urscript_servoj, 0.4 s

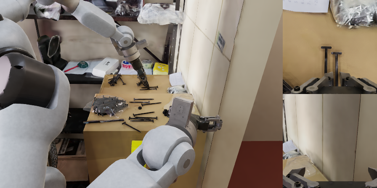R joints -104 58 70 133 43 -32 -22, 425 -334 198, 93 28 -24, 28 -96 -1, 102. L joints -40 -74 123 -62 -123 28 17, 687 109 13, 32 -27 -91, -63 -77 1, 12. Camera -141 -630 595, 63 60 -49, 69 -72 1
servoj([-1.8170, 1.0059, 1.2195, 2.3293, 0.7464, -0.5627, -0.3909]) # right
rq_move(0) # right
servoj([-0.6941, -1.2996, 2.1469, -1.0890, -2.1470, 0.4912, 0.2917]) # left
rq_move(225) # left

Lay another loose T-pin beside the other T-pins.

servoj([-0.7059, -1.2995, 2.1480, -1.0892, -2.1467, 0.5031, 0.2992]) # left
rq_move(220) # left
